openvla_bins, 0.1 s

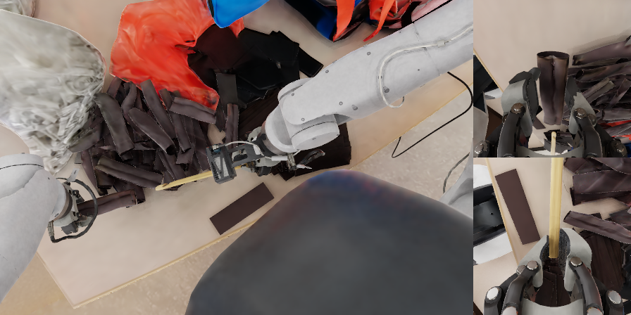R 16 12 886, -41 34 85, -31 -93 22, 11. L -324 109 864, -1 24 97, -28 -93 23, 28. Camera 989, 0 -24 -97

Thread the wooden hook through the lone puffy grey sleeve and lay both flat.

125 128 128 128 128 128 0 128 128 128 128 128 128 0
